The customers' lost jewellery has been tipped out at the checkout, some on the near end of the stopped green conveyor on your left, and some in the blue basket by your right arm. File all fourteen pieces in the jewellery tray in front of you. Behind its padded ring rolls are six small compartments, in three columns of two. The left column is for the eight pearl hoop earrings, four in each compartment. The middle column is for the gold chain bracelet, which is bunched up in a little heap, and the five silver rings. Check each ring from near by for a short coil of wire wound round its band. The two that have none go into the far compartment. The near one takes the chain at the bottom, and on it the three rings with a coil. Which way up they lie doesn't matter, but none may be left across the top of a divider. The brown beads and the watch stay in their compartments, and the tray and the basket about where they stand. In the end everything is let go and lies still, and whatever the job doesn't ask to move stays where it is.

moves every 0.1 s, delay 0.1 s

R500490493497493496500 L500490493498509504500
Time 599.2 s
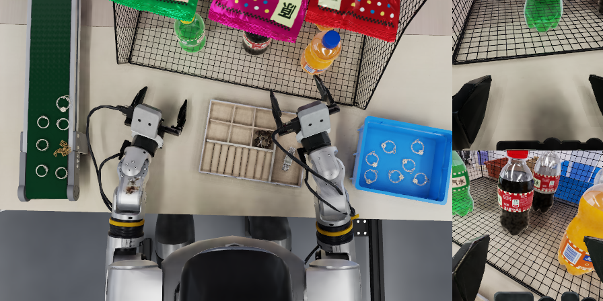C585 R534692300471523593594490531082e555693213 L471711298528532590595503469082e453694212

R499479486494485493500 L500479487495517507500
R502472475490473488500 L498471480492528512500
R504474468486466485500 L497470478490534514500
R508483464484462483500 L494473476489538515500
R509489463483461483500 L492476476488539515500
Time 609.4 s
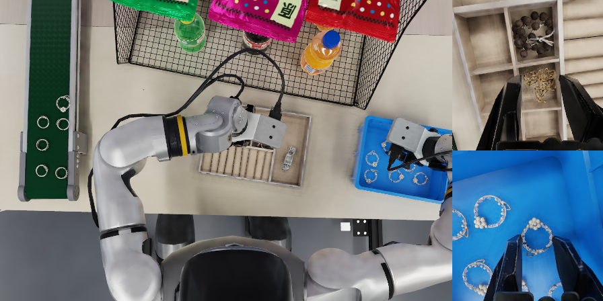C585 R589716271470594514542500591026e584649230 L512710277526596493473500404034e463654263

L497504500
L496504501
L497504500
L498503500
L498502500
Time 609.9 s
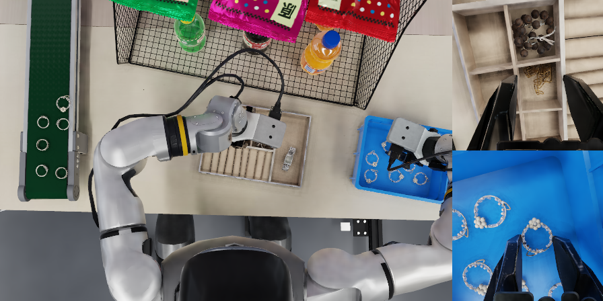C585 R589716271470594514542500591026e584649229 L512710277525596493473500404038e463654263

hold
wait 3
R500486500 L496489499
R500472500 L493479499
R498446505503499500490 L477472494500498499494
R497427510505498500490 L464472488500497499494
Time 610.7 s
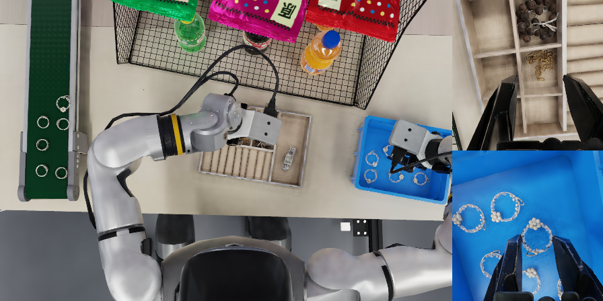C585 R589711269469595510542505591026e584646227 L508707278524597495476501403037e460652262

R469440508505494500490 L450476484499494499500
R442461504504490500490 L448480479499494499500
R421481502503485500490 L443483479499493499500
R416489504504483500490 L443485479499493499500
R417496514504481500490 L443486480499492498500
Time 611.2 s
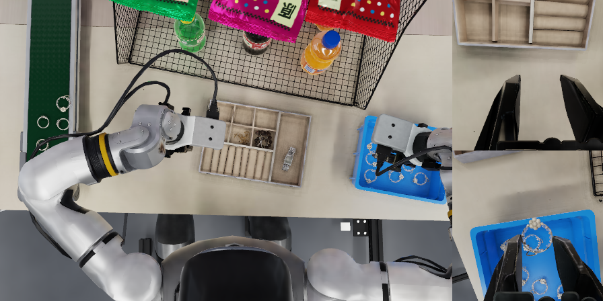C585 R569693268467594506531505595026e583636222 L481697273524597499491501400032e438644250

R419499523505481500490 L444486481499492498500
R422500532506481499490 L444486482499492498500
R427499535507483498490 L443486484500492498500
R429500538507485499490 L442488487501492498500
R431501540506488499490 L442489488501493498500
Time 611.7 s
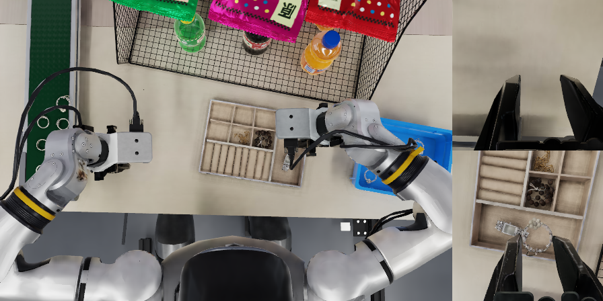C585 R531696275466594493497506600026e576645243 L453691264525597503509500400032e425636225

R434502539506491499490 L445493488500495499500
R437501539506492500490 L447496489499495499500
R454510533506497501490 L454499490499497499500
R468519528506499501490 L459501490
R484520521506501502490 L469504492
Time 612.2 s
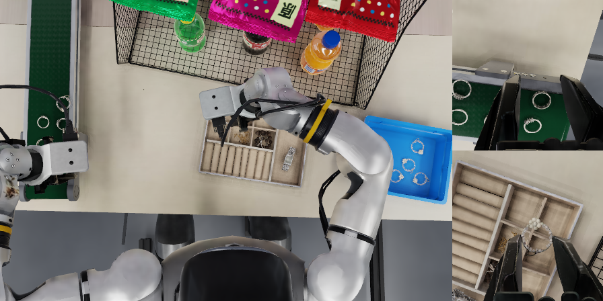C585 R503703285468594488482507598026e552652261 L430689260526597505516501401032e426631214

R492516516506500502490 L476507493
R496504513506500502490 L487506496
R494495511506499502490 L494503497
R493490510506499502490 L498501498
R493490510506499503490 L499502498
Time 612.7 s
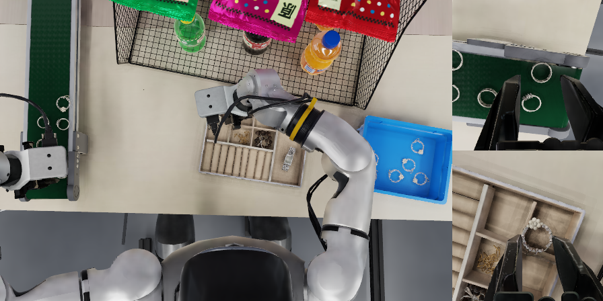C585 R502711287469594489483506598026e548657261 L423690258526597505516501401032e426632215

R493490510506499503490 L498502498
R494491508504499502490 L498501498
R497493505503500501490 L499501498
R498496503
hold
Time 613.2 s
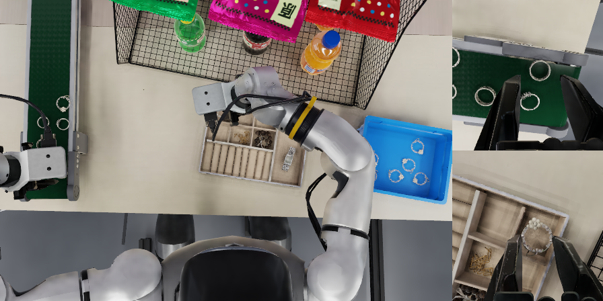C585 R500709289467594493483501598026e548656262 L422690257525597504516500401032e426632215

hold
hold
R500503499 L501509500
R500507498 L501519499
R499507498 L501521499
R499504498 L500518499
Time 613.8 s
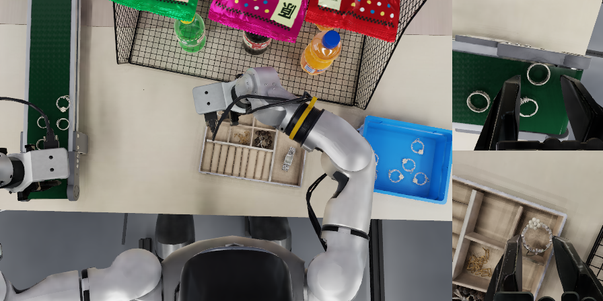C585 R500710290467594494483501599026e548656262 L422694257526596504517499402032e426632215

R500502499499499500514 L499510500
R501502499499500500512 L499505500
R501502499499500500507 L498501500500500501481
R501502499 L499501500500500501481
R502502499 L499501500500500501490
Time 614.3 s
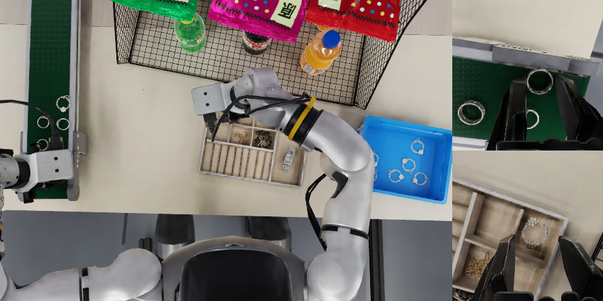C585 R500710289467594494483501598037e548657262 L423697257527596504517500401022e425633216

R501501499 L499501500500500501492
L499501500500500500492
L499501500500500500492
hold
R505489499 L503488501
R509478497 L506475501
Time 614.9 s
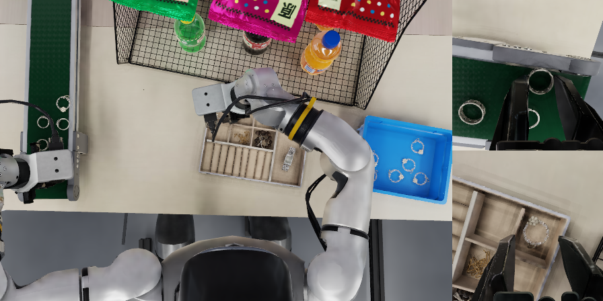C585 R500710289467594493483501598037e548657262 L423697257526596504517500401021e425633216

R528474490500508499500 L532472511501503500490
R543476482499514499500 L555478520501505499490
R558482476499523498500 L573491525501508499490
R559486472498527498500 L577500526501509500490
R562488472498533497500 L577506525501510501490
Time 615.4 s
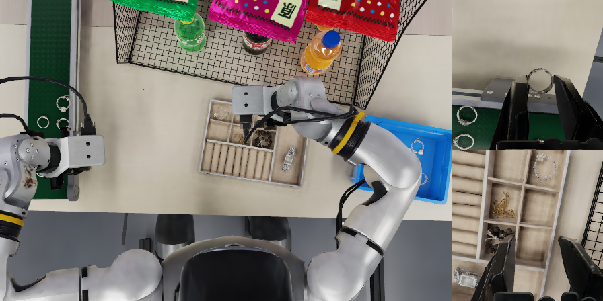C585 R521702285470596500506502600037e565651254 L442691263527596502511499401021e426634220

R562488474499535497500 L574508526502509501490
R564488475499536496500 L571509526502509501490
R565487477499535496500 L570509527502509502490
R565488478500531497500 L569509528502508502490
R565490479500528498500 L567511529502506502490
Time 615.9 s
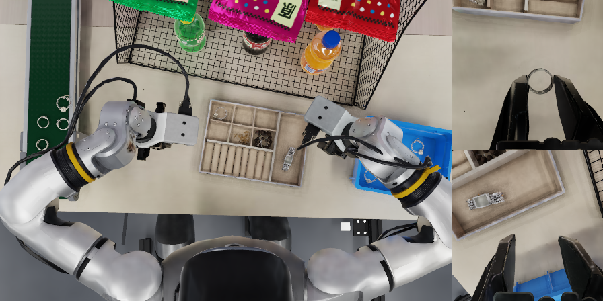C585 R554698273482598510560503580037e581646234 L478697274528596495491498400021e435646247

R558497484502518499500 L564511529502504501490
R553503488503510501500 L562510530503504501490
R537517493503503502500 L550512527503502501490
R525528496 L541514524503501501490
R512529499 L524515517
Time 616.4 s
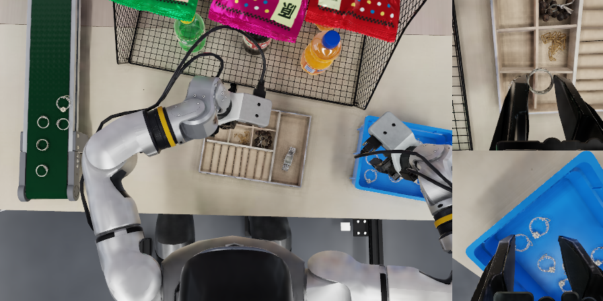C585 R577701265486598514576502565037e583634219 L506705284525596493483497402021e460653263

R510525498 L513514512503500499490
R506514498 L505507508503500499490
R506507497 L505500503
R506502497 L505495502502502499490
R505502497 L504494502502502499490
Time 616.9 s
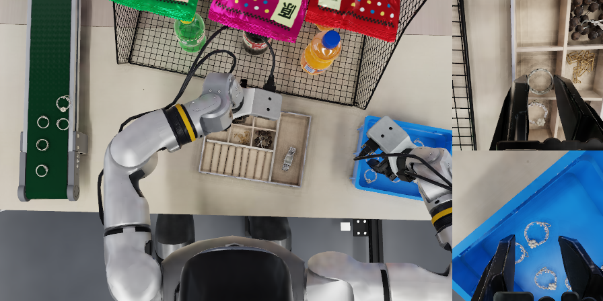C585 R578708265484598515576502565037e584638220 L510711287525597494485498401021e467657263

R505502497 L504494501502502499490
R505502497 L504494501502502499490
R504501497 L504494501
R502501498 L503495502
L502497501
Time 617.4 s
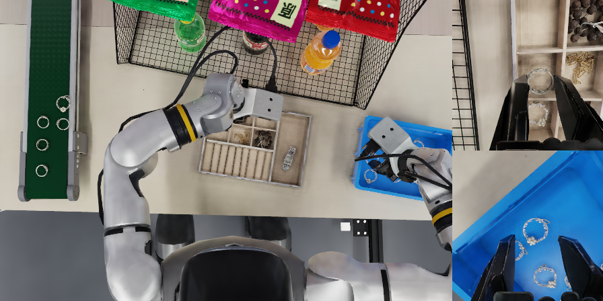C585 R579709265486598515576501565037e584638220 L511710287525597495484499401021e467657263

L502498500
hold
hold
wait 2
R499509501 L500503500
R499519501 L500507500
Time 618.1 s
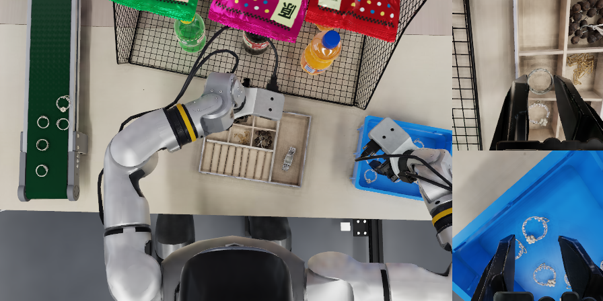C585 R580709265486598515576501565037e584638220 L511709288526597496484500401021e467656263

R501521501 L499507500
R502517501 L498506499
R502509501 L498503499499500501514
R501504500 L498503499499500501512
R501502500500500499481 L498503500499500501507
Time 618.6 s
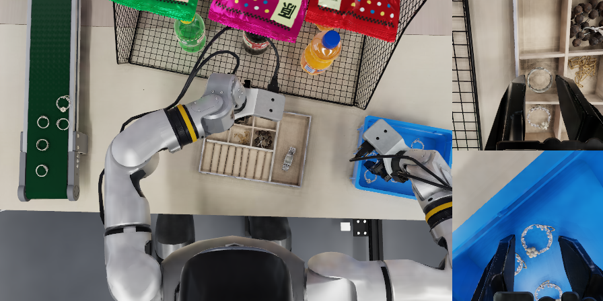C585 R579716265486598515576501565037e585643221 L512710288526596496483501401025e467657263

R500501500500500499481 L498503500
R499501499500500500490 L498502500
R499501499499500501492
R500501499499500500492
R499501499499500500492
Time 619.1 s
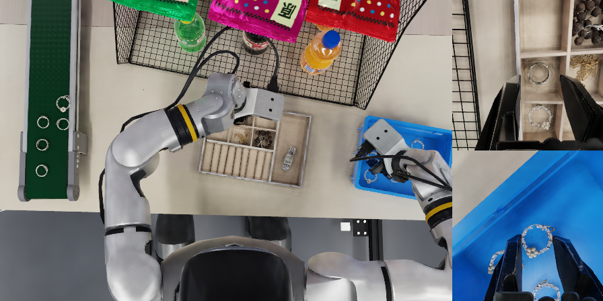C585 R580716265487598515576500565026e585643221 L511711288526597496483501401032e467657263

hold
hold
R500488500 L495489498
R499476499 L491478497
R492455503501499501490 L473471491500497500500
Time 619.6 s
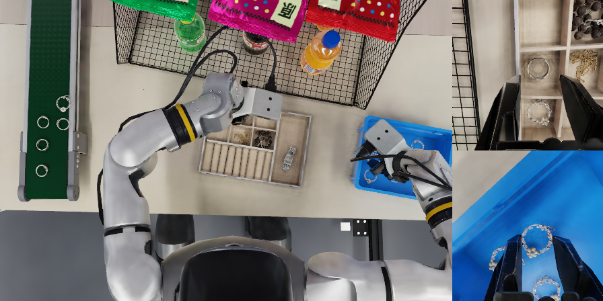C585 R580715265487598514577501564026e585643221 L510710288525597496483500401032e467657263

R485441508503499502490 L459471484500495499500
R460454514504496505490 L445475478499493500500
R439474519506493507490 L444480473498493501500
R427491522506488507490 L441482473498491501500
R429496522507485506490 L439483474499490501500
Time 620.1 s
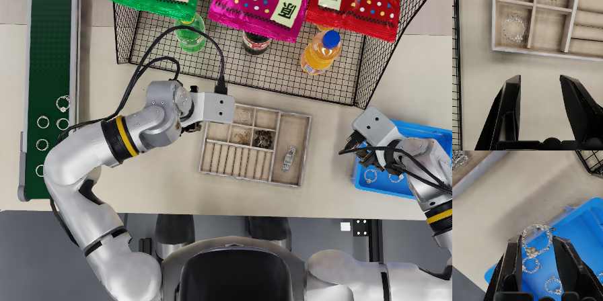C585 R564698270480596518572502570026e583638223 L485699282522598500497501400032e444649255

R435500520505476502490 L438484474499489501500
R441503519504469499490 L439484475500489502500
R447506519502464494490 L439485477500489501500
R449509518500463491490 L438486478500489501500
R449510519500462490490 L438488479500490501500
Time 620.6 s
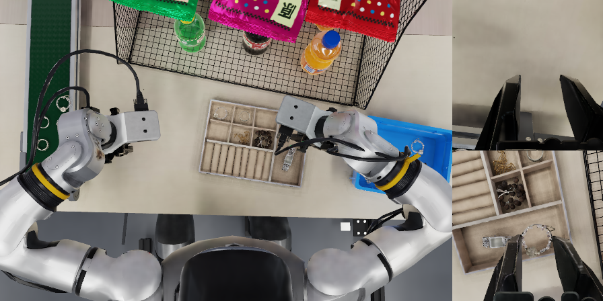C585 R533698278469594511533500594026e576651243 L453692271516599503519500402032e427640233

R449511519499462490490 L438490482500490501500
R449510521500466491490 L441493483500492500500
R449508523501470492490 L442497483500493499500
R457510521501481495490 L449500485500496499500
R466512520502490497490 L454502486500497499500
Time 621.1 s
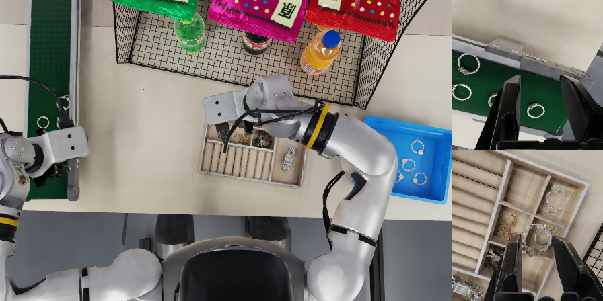C585 R506703285479598493479502598026e553651261 L425689262512599505532501405032e426632217

R482514516502497499490 L466504489
R491513512 L473505491
R498507508 L485503494
R497500505 L493502496
R497496505 L498501498
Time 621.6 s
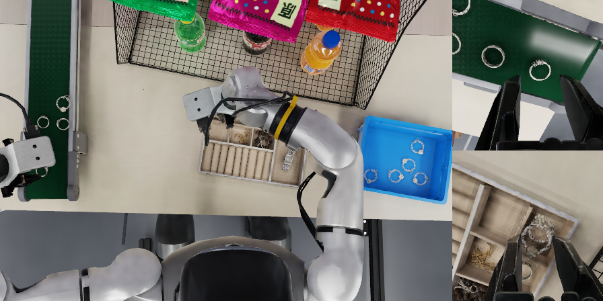C585 R500711288481598492474503597026e542655263 L413690259513599505532501405032e426632216

R497495504 L498500498
R497495503 L498500498
R497495503 L498500498
R497495503
R498496502
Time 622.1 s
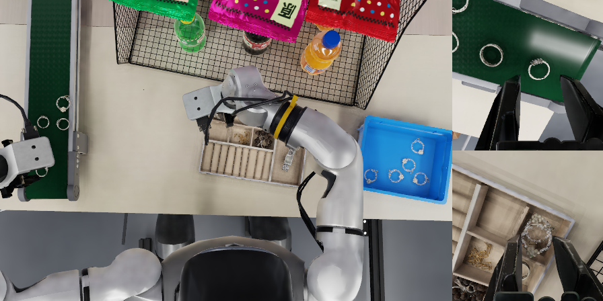C585 R500710289481598493474502597026e542655263 L413691258513599505533500406032e426632216

R499498501
hold
hold
R499501501 L499510499
R499504501 L498519499
R499504501 L499522499
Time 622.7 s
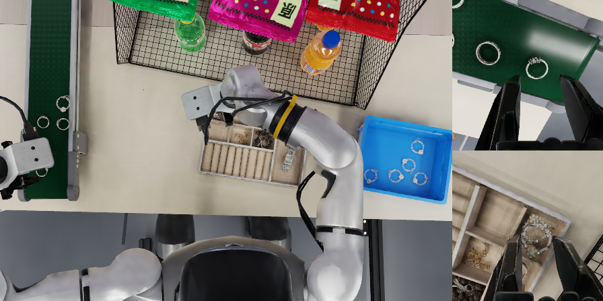C585 R499710289481598493473501596026e542654263 L413692258513599504534500406032e426632216

R500503500 L500518500
R501502499500501500514 L500511500
R501502499500501500512 L501506500
R501502499499501500507 L501503500
R501502498 L501503500
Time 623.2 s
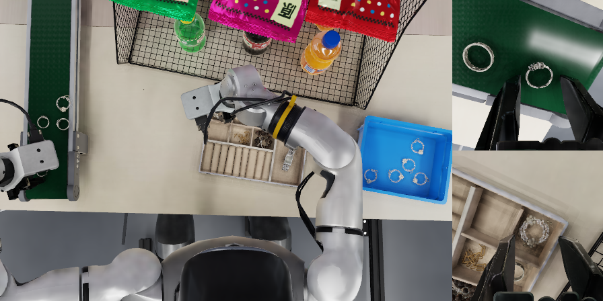C585 R499710290481598495474500596037e541655263 L412697257513599505534500406032e425634218

R500501499 L501502500500500500481
L501502500499500500481
L502502499499500500490
L502502499499501500492
L502502499499501500492
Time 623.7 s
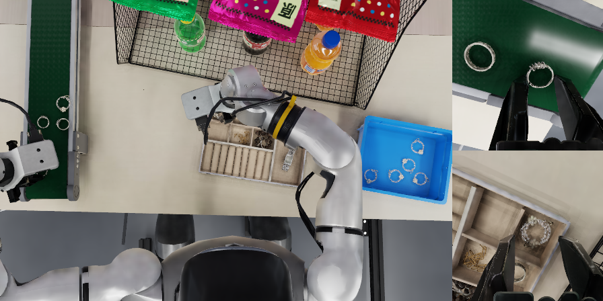C585 R499710290481598494474501597037e542655263 L412697258513599505535500406022e425634218

L501502500499501500492
hold
L502502500
L502502499
L502502499
L502502499
L501502499
hold
L501502499
L502502499
R505489498 L506490500
R509478497 L509479501
R529474488500499500500 L529474507501504500490
R545478479499497500500 L545476511502506501490
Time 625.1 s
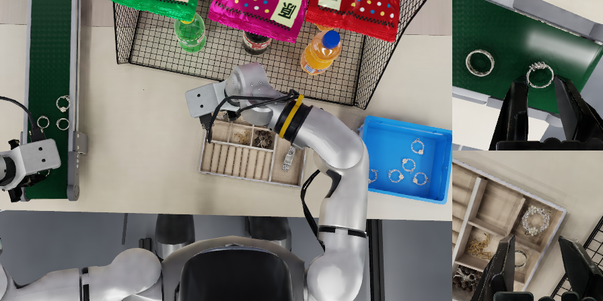C585 R503706290481598495475500597037e546652262 L415694258514599504534499406022e425633217

R559484472499495500500 L563486513501511500490
R559489466499492501500 L568493514501513501490
R561491466499491501500 L571500515501515502490
R560492467500490502500 L571503515502516502490
R561492468500490502500 L569505515503516503490
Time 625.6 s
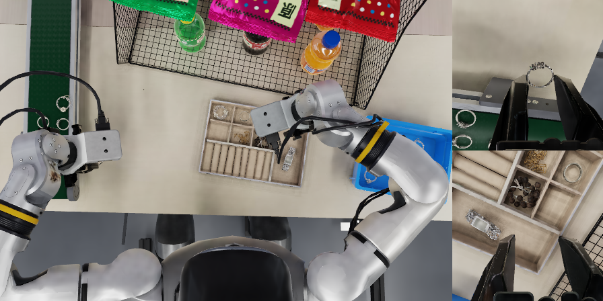C585 R533699279482598494472501596037e571646249 L444692264517599500516498401022e426636223

R563492470500490501500 L566507516503516503490
R562493471500490501500 L565509516503515503490
R564495473501490501500 L562511516503514503490
R568497473501492501500 L561512516503512503490
R569498473500493501500 L560512518503510503490
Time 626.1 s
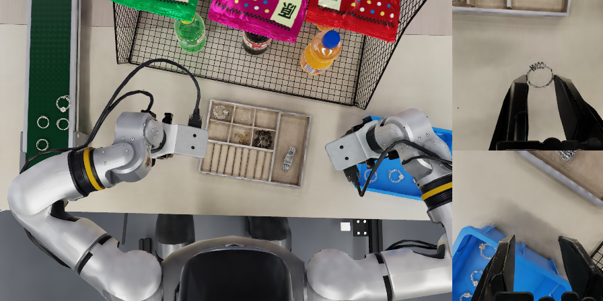C585 R563696267482598492462500592037e583640228 L478697269516599495487498401022e437649249

R566505473499496501500 L557512519503508502490
R562510475 L554512519504506502490
R546521480 L543513518504503501490
R532528486 L536514517504502501490
R520528489 L522515515504500500490
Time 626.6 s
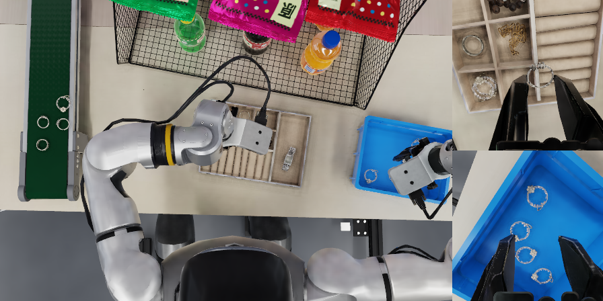C585 R587701258480598491456499590037e584641225 L503705274513599492475496403022e459655262

R513524491 L512515511504500500490
R508514493499502498500 L504508509504500499490
R506507493498502498500 L504500506504502499490
R506502494498502498500 L504495505504502499490
R505502493498502498500 L503495505503501500490
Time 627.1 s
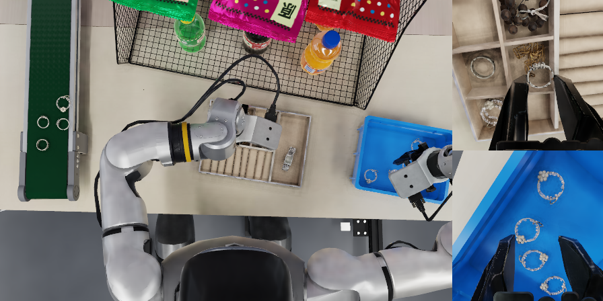C585 R590708258480598492456498590037e584646228 L507711276513599493475497403022e465659263

R505502494 L503495505503501499490
R504502494 L503494504503501499490
R504501495 L503494504503501499490
R503501496 L502495503
R502500498 L501497502
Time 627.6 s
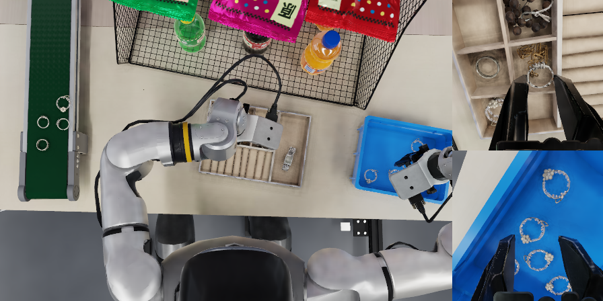C585 R591709256482598491457500590037e584646228 L507710277513599495475499403022e465659263

hold
hold
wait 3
R500509499 L501501501
R499519499 L501503501
R500521499 L502503502
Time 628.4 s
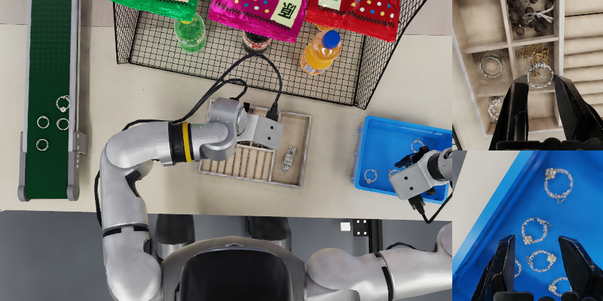C585 R591711256482598491458500591037e584646228 L508710277514599496475500403022e465659263

R501516501 L502503501
R502508502 L501503500
R501504502 L500503499
R499502501500499501481 L500503499499501501514
R499501501500500501481 L500502499499501501511
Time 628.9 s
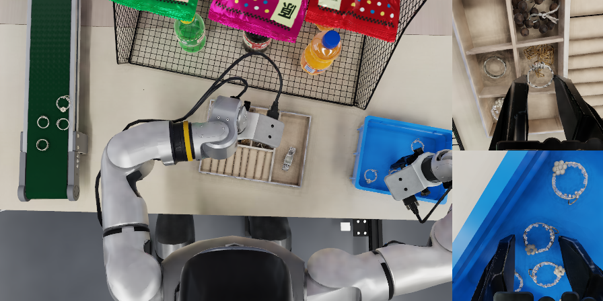C585 R592716256482598491458500591033e584649229 L508710278514599497475500403023e465659263

R498501500500499501490 L499502499499500501507
R498501500500500500493
R498501501500500500493
R499501500500500500493
hold
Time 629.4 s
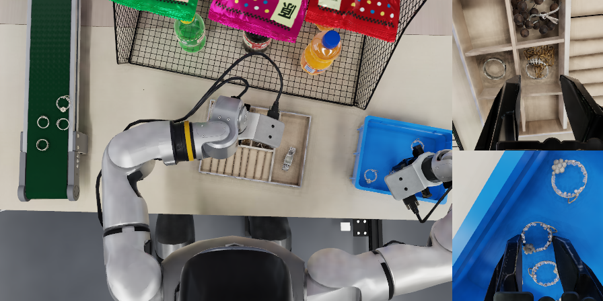C585 R592716256482598491458500591026e584649229 L508710278513599496474500403032e465658263

hold
R498488501 L496489500
R498475500 L492479499
R488455506 L474473497500496499500
R478443510 L458473494499492499500
R452456519501505502490 L445477493499488499500
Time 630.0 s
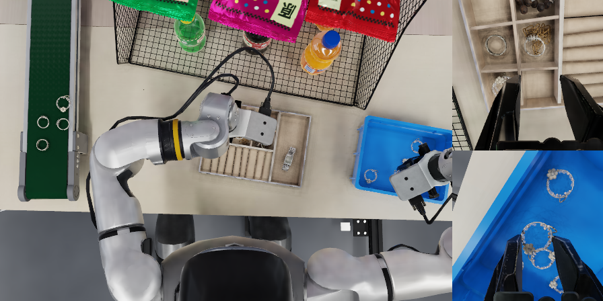C585 R590705256483598491457501591026e584644227 L501704279513599498479501402032e459655262

R434474524500508502490 L442481489499487498500
R424490527499512502490 L438484489499484498500
R425495528500515500490 L438483491500482498500
R426499527500517500490 L438484492500481498500
R427500528501518499490 L437484493500481498500
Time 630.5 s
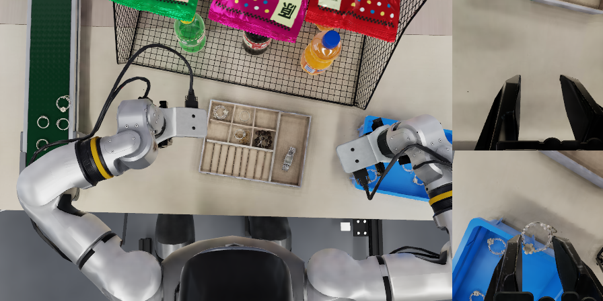C585 R564697266480598492468501595026e584639226 L474696276512599501504501400032e437649251

R429502528501520499490 L437485494500481498500e474477452
R431503528501521498490 L437485495500481498500e483476455
R434504529501520498490 L436489495500481497500
R436503530501519498490 L435494495499483498500
R442503531501518499490 L439495497500486498500
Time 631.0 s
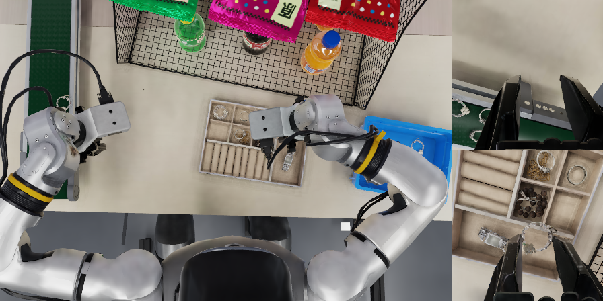C585 R528701277479598496490502599026e571649250 L443690272511599505535500406032e425639230

R445503531502515499490 L441497497500489499500
R455505528502511499490 L448500495500492499500
R463508525503507500490 L454501495500495499500
R481512520503505499490 L464503495500497500500
R490513514503502500490 L472505496
